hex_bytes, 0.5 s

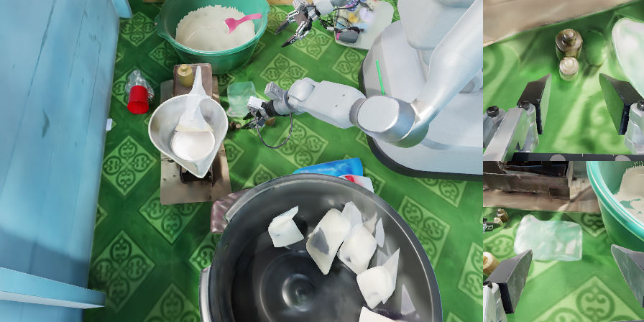R 148 788 933, -74 64 -20, -27 0 96, 72. L 18 979 690, -63 76 16, 23 -1 97, 42. Camera 1015, 1 88 47, 100 -1 0

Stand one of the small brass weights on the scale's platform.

8008008008008008004968057FA8CD800800800958
